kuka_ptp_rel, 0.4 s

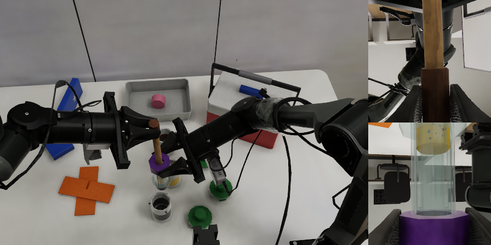R joints 33 101 -52 83 56 53, 206 41 191, -18 88 -45, -98 -20 1, 46. L joints -18 65 -49 -69 59 -89, 201 54 336, 16 -91 -38, 99 17 2, 20. Camera -211 34 919, 58 -6 -81, -10 -99 0

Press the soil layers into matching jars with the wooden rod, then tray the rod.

R: PTP_REL {A1 2.10, A2 -1.55, A3 1.91, A4 0.61, A5 -0.61, A6 0.13}
R: GRIP(0.0)
L: PTP_REL {A1 -0.86, A2 -3.20, A3 1.97, A4 0.71, A5 0.56, A6 -1.18}
L: GRIP(0.0)
